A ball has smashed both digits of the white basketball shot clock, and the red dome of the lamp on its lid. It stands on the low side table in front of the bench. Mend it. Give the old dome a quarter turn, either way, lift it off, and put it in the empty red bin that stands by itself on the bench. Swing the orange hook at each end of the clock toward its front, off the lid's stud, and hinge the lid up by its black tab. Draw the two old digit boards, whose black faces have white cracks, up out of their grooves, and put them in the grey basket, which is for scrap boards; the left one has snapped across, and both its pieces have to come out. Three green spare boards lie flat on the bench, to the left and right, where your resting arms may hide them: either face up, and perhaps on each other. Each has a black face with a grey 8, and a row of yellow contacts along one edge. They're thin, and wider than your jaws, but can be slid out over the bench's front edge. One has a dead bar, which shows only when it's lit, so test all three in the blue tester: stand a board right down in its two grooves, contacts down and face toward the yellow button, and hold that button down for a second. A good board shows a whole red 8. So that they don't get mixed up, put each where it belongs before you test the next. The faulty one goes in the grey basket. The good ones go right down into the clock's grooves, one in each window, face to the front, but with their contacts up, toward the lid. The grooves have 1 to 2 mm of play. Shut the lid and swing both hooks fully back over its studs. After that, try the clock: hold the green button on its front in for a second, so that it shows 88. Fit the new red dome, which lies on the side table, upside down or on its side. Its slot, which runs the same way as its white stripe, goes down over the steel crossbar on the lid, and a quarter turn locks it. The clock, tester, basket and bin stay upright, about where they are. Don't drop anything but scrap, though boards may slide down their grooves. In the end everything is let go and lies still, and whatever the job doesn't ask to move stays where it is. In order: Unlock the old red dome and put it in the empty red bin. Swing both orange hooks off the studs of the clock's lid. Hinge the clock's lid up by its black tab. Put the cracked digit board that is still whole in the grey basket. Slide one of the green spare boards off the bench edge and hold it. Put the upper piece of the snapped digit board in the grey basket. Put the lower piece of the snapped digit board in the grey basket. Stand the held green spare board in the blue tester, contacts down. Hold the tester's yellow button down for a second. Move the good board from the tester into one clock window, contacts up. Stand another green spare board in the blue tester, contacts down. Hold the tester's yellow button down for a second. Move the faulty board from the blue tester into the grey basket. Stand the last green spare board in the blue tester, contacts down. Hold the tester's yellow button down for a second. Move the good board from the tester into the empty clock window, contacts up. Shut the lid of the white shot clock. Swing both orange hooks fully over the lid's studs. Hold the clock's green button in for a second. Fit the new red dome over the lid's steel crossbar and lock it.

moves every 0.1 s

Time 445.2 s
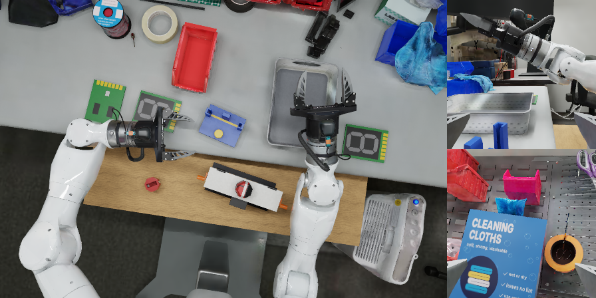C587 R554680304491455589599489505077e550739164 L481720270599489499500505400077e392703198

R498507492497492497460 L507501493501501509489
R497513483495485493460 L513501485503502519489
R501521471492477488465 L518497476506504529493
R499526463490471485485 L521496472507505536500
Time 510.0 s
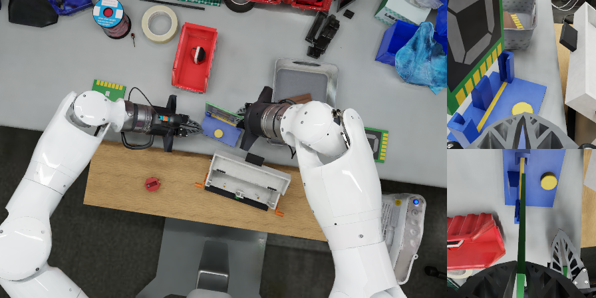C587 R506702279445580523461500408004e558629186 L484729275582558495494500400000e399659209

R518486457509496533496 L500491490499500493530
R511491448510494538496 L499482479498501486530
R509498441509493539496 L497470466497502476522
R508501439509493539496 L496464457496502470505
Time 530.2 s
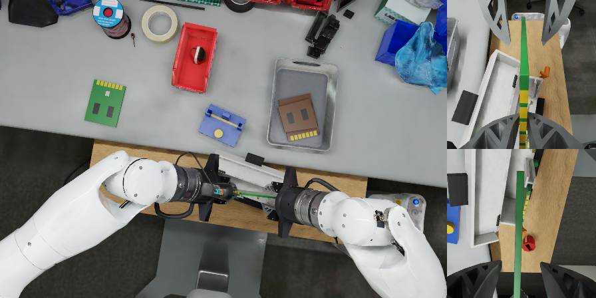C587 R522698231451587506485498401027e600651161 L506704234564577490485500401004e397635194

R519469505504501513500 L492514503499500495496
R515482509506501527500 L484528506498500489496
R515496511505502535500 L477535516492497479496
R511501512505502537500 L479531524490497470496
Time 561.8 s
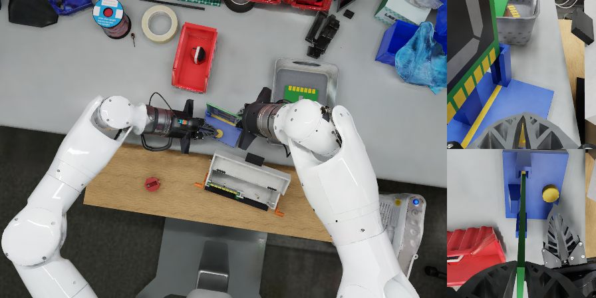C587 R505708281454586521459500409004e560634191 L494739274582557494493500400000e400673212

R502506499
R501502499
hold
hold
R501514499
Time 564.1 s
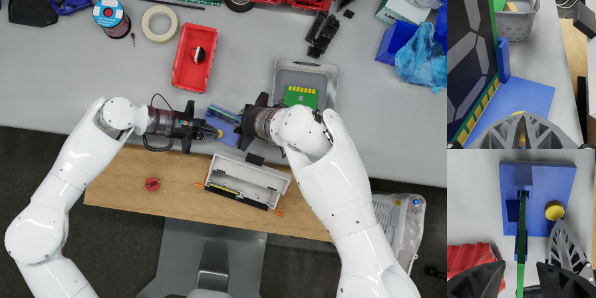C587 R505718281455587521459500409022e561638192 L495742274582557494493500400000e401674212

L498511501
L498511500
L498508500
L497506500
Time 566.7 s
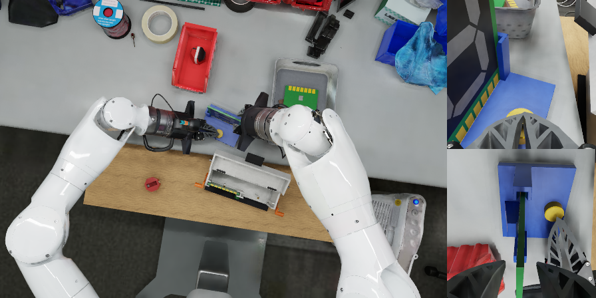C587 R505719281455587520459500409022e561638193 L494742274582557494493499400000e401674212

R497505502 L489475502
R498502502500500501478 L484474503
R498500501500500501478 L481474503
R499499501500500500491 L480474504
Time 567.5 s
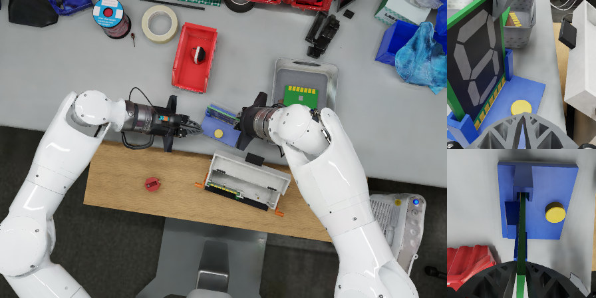C587 R505720281455587520459500409004e561639193 L484730275582558494493499400000e396669209

R499487502 L500495501
R499480502 L500495501
R500477502 L500497501
R500477502
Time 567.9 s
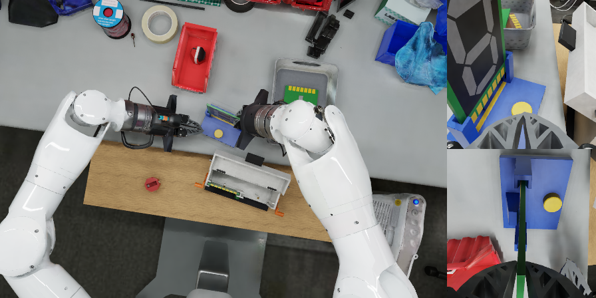C587 R505713281454587520459499409004e560637193 L484729275582557494493500400000e396669209

R500480502
R499484502
R500490502
R500492501
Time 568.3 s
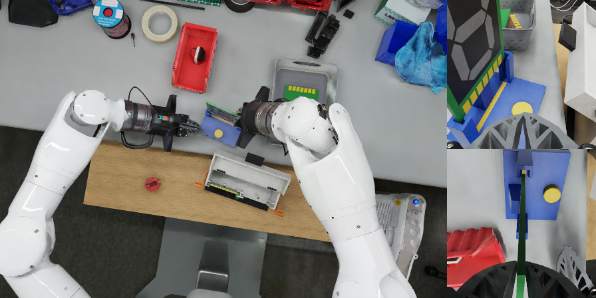C587 R505708282454587520459500409004e559635192 L484729275582557494493500400000e396669209

R500492501
R500491501
R500491501
R500491501
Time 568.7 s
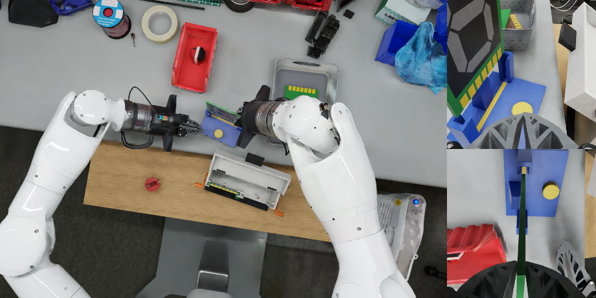C587 R505705282454587520459499409004e558635192 L484729275582557494493500400000e396669209

R500491501
R500494501
R500497501
hold
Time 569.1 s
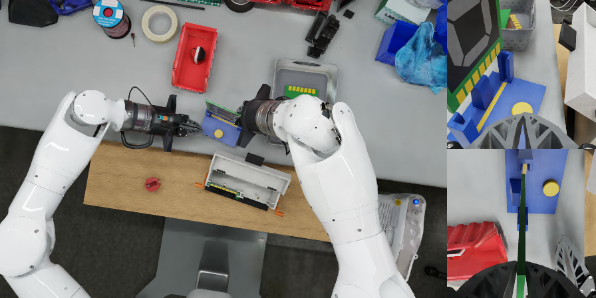C587 R505704282454587520459500409004e558634191 L484729275582557494493500400000e395669208

hold
L499491489499501493530
L499482479498501486530
R507493487504499512496 L495475465497501478522
R513486475508497524496 L493468456496502472505
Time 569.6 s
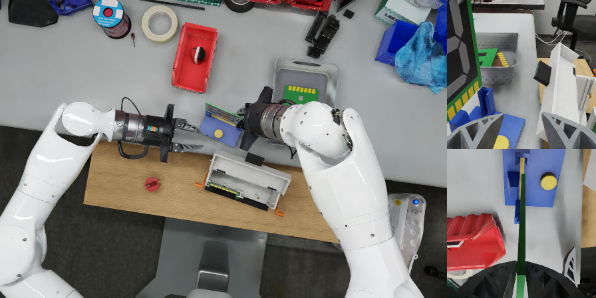C587 R506702279445580523460500408004e566635187 L485718265593535491489501401029e388672202

R518487460509496533496 L490466453494502470500
R512491450510493537496 L491467453494501470500
R510497444510492538496 L493468453495502471500
R508501441509492538496 L493469453495502472500
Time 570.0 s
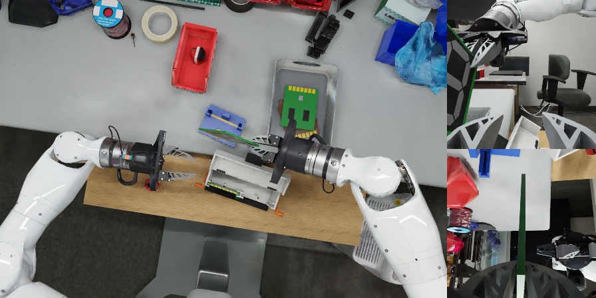C587 R512696261411538526471498404004e595649168 L482701246599491486486502401029e379679192

R507503437509492539496 L495479466495502479500
R508503437508492539496e526557470 L496488476496501487500
R508505444507493535496 L499495489498500494500
R507504452507494532496 L500500495
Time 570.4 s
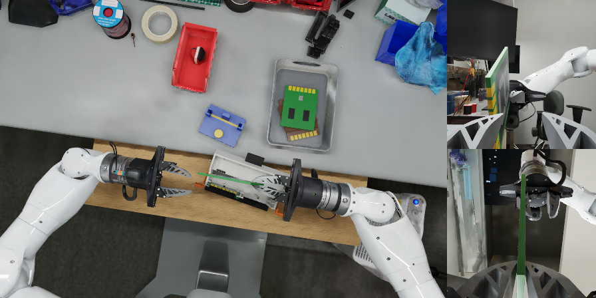C587 R515695237403484516483501401004e605668158 L481696238596474486486501401029e377681188

R503506473503497518496
R500508492499500504496
hold
hold
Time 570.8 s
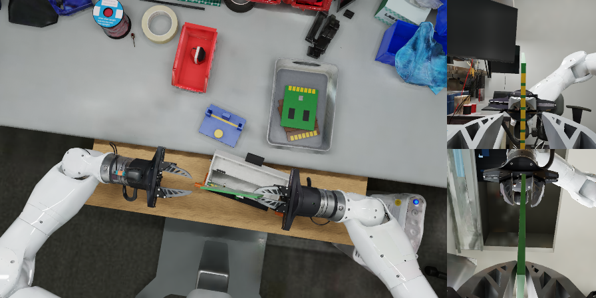C587 R515697233404475515485500401004e605672158 L481696238596474486485500401029e377681188

hold
hold
L510496498
L521492496
L525491494500501499489
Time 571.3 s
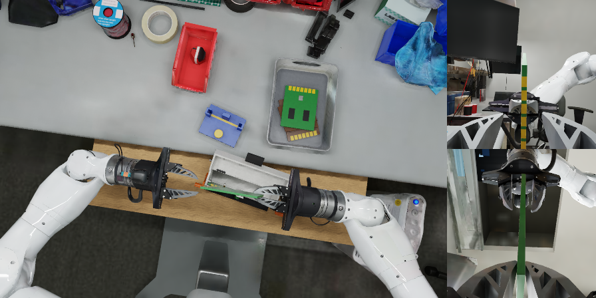C587 R515696233404475515485500401004e605672158 L486695237596474487486500401027e377681188

L524492494500502499489
L518495496501501500493
L513496497
L506498499500501500481
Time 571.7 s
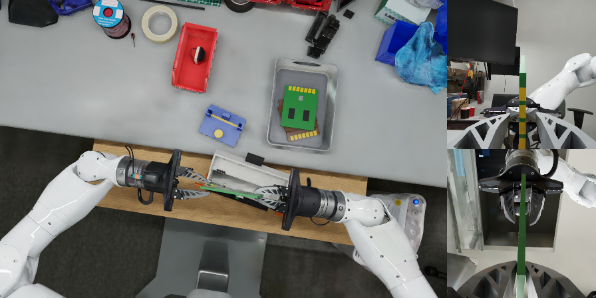C587 R515696233404475515485500401004e605672158 L492693236595473486485500401014e378681190

L503499499500501500481
L501499500500500500492
hold
hold
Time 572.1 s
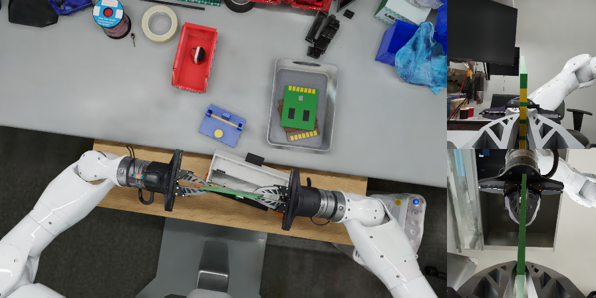C587 R515696233404474515485500401004e605672158 L492693236595473486485500401004e379681190

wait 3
R500501500500499500524
R500501500500499500524
R500501500500500500517e501504498
Re501504497
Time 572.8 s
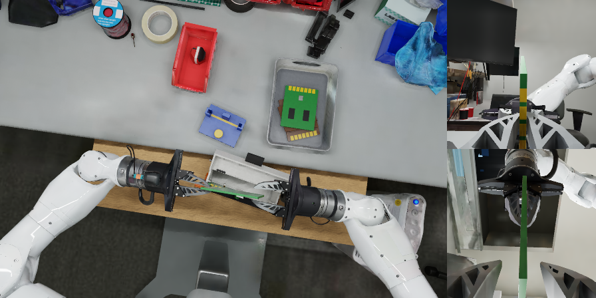C587 R515696233404475515485500401027e605673158 L493693236595473486485500401004e379681190

hold
hold
hold
hold
hold
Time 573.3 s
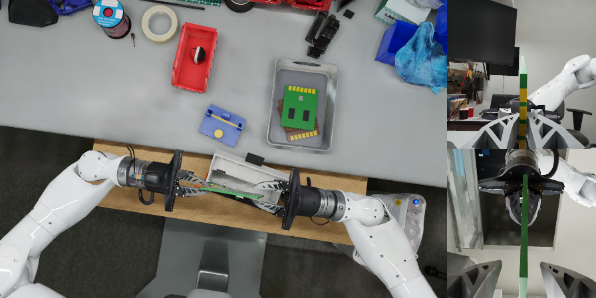C587 R515696233405474515485500401027e605673158 L493693236595473486485500401004e379681190

hold
hold
R523506496
R545512493
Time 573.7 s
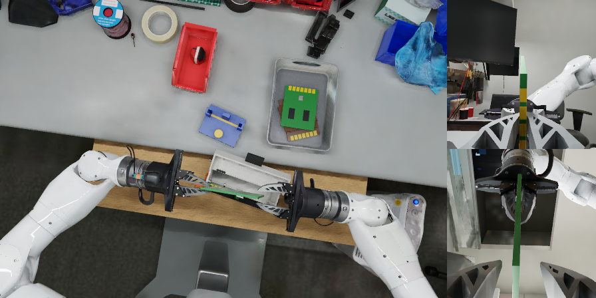C587 R521697231404474513486500401027e606674156 L493693236595473486485500401004e379680190

R552518495495503501500
R546519495490504503500
R532522493478508507500 L512506496503501511496
R521525493469511509500e506509457 L524512493506503521496
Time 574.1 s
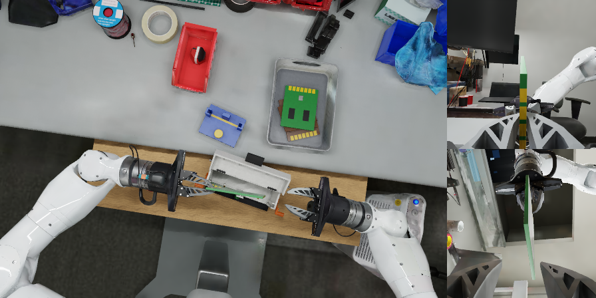C587 R537705229408472527479477405027e608677147 L496696235598485484484499401004e379679191

R513525489465511511500e505507450 L529508490510504528496
R513522489465512512500 L531510490511504534496
R512522488465512512500 L529505489513505535496
R512522489466512512500 L526502489513506535496
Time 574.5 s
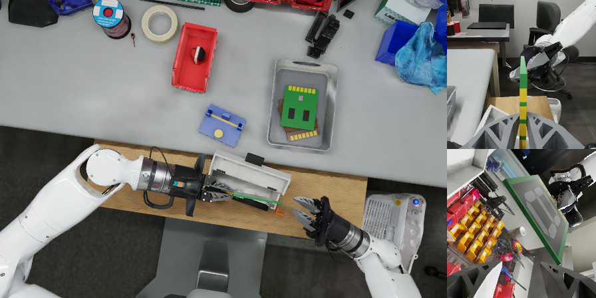C587 R543715225419480555472431434027e608678126 L506704232591536481479500402004e382668194

R512522489466512512500 L524501489512506535496
R512522489465512512500 L524501488512507536496
R512521489466512512500 L524502488512507536496
R511520489467511512500 L526502487512507537496e574444529
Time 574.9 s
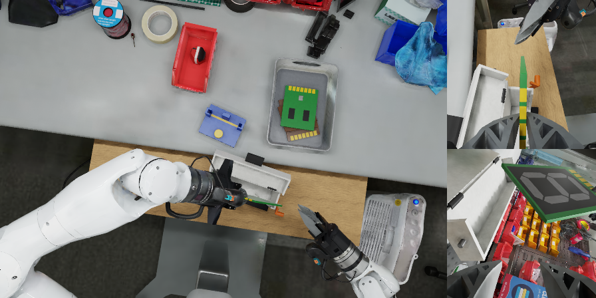C587 R549725222433501574479404482027e602675107 L513707229559579484474500403004e401650205

R511521488466511511500 L528508485512506538496e591441519
R511521488466511511500 L532513483512506537496
R510521488466511511500e489477485 L530524482512505536496
R510522488466510510500e494475494 L530530483511505533496e617466475
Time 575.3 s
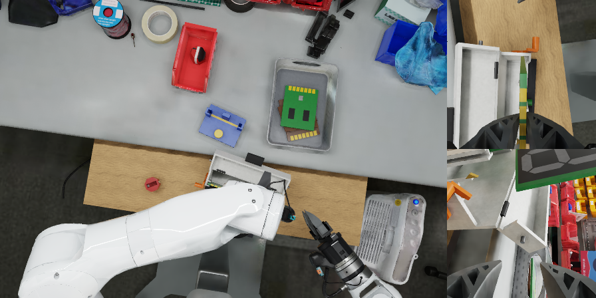C587 R555735218444529578499406534027e597669097 L523714225512599496470500405004e437632208

R510524487466509510500 L519531487506504520496e576483479
R511523488466510510500 L509527493504503508496
R511522488466510510500 L501515499
R511522488467510509500 L499506497
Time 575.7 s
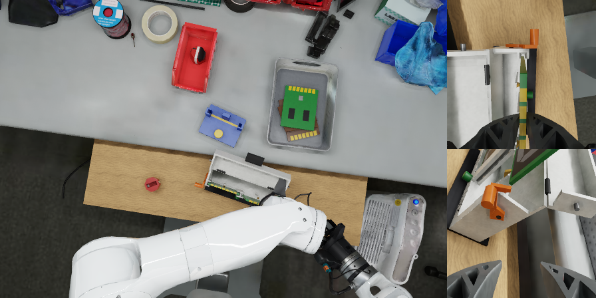C587 R560745213448557564521436574027e597662098 L526722223500600501467501405004e454628204

R509517492476507507500 L500501498e506490488
R506511495484504504500 L500501498e508487485
R504506498492502502500 L499499502
hold
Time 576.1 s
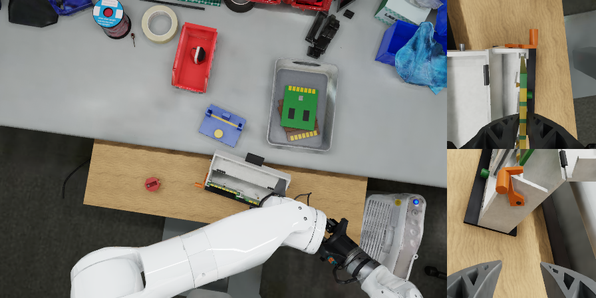C587 R562749211448565555529453583027e599662102 L526722223500600501467500406004e455626201

hold
hold
hold
hold
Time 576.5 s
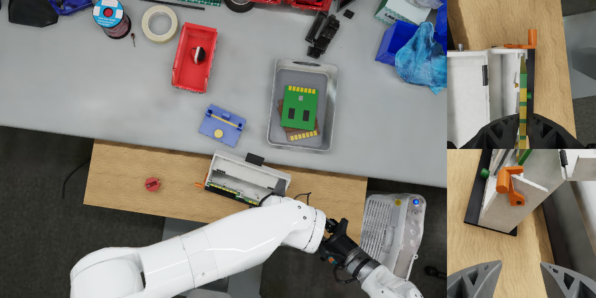C587 R562749211448565555529453583027e599662102 L526722223500600500467500405004e455626201

hold
hold
hold
hold
L500503500
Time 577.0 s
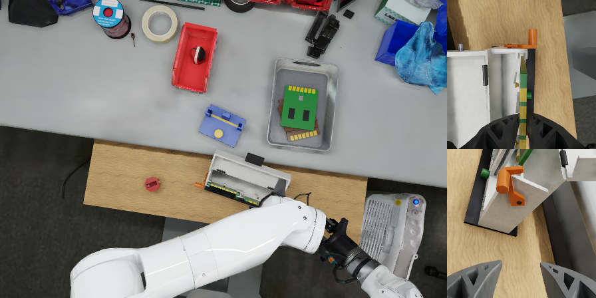C587 R562749211448565555529453583027e599662102 L526722223500600500467500406004e455626200

L499506501
L499508500
L499508500e507494491
L499508500e509491487
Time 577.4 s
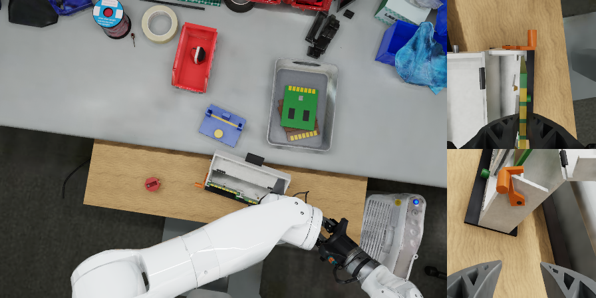C587 R562749211448565555529453583027e599662102 L526725223501600499467499406004e456625200

L499506502
L500506500
L500507499
L500506499e505497495
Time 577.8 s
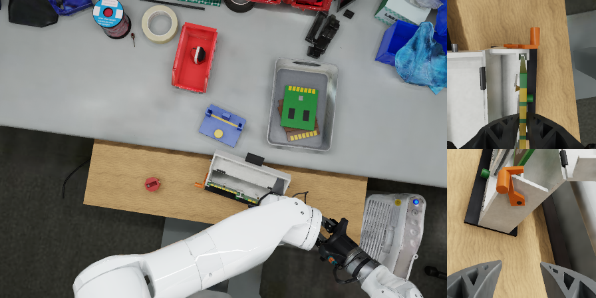C587 R562749211448565555529453583027e599662102 L526727223500600500467500406004e458624198

L499503500e505496494
hold
hold
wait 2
L500514499
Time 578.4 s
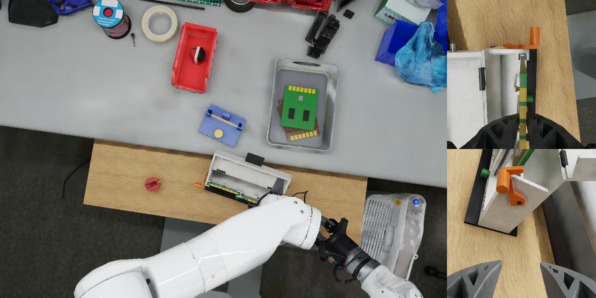C587 R562749211448565555529453583027e599662102 L526728223500600500467500406005e459624197

L500527498
L499536497
L499536498499500499496
L499536498e507511507
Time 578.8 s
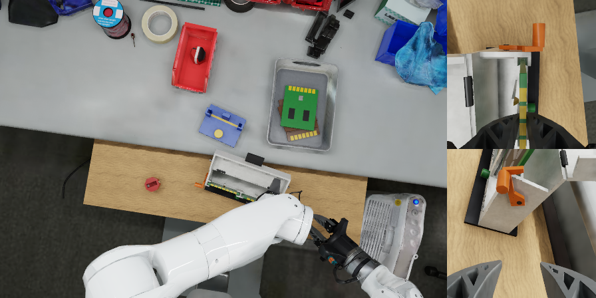C587 R562749211448565555529453583027e599662102 L526741223501600501467501406004e461629201

L498535498e508511506
L499528498
L501522498
L501512499500500500518
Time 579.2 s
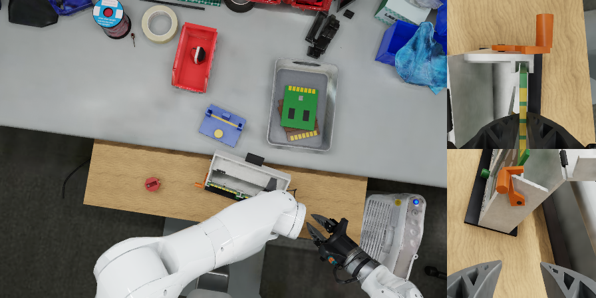C587 R562749211448565555529453583027e599662102 L526751223501600501467501406006e463632203

L501505499500500499518
L501501499499500499514
hold
hold
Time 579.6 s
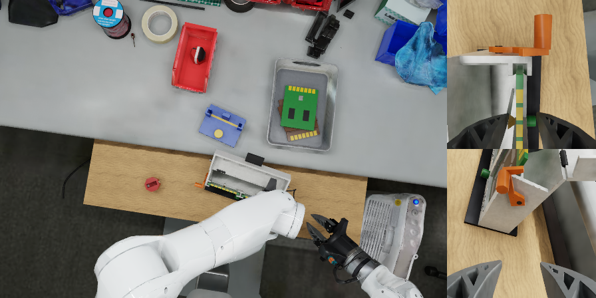C587 R562749211448565555529453583027e599662102 L526752222502600500467500406021e463632203

hold
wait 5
R490500500 L500482500
R480500500 L499465501500499499500
R464499500 L493457518492490489505
